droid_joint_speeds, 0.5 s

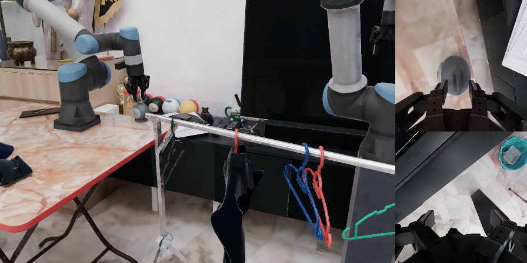R joints -204 -116 117 -90 -90 17, 330 -598 1052, -2 1 -100, -65 -76 0, 85. L joints -272 -123 154 -123 -82 198, 160 379 841, 13 -4 -99, 93 -34 14, 34. Camera -1228 -404 1229, 89 32 -33, 34 -94 0

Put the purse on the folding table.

[0.00, 0.00, 0.00, 0.00, 0.00, 0.00, 0.00, 0.69, 0.50, -0.42, -0.07, -0.10, 0.82, 0.10]
